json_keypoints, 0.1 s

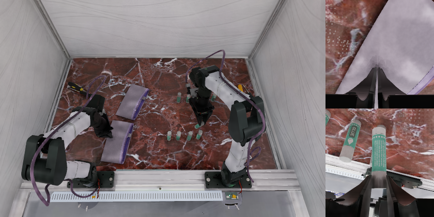R 239 -190 118, -22 4 -97, 32 -94 -11, 18. L 205 243 37, 21 -11 -97, 36 -91 19, 0. Camera -174 -3 941, 50 -1 -86, 0 -100 1
{"right": {"points": [265.2, -195.4, 235.1, 232.8, -172.6, 120.3, 244.9, -208.3, 116.0]}, "left": {"points": [179.7, 256.6, 153.9, 209.1, 233.8, 39.4, 201.8, 252.0, 35.6]}}

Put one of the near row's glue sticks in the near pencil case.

{"right": {"points": [245.3, -166.4, 257.4, 238.7, -130.2, 142.6, 249.4, -150.0, 138.0]}, "left": {"points": [173.1, 257.8, 141.0, 198.9, 235.7, 25.5, 191.6, 253.9, 22.1]}}
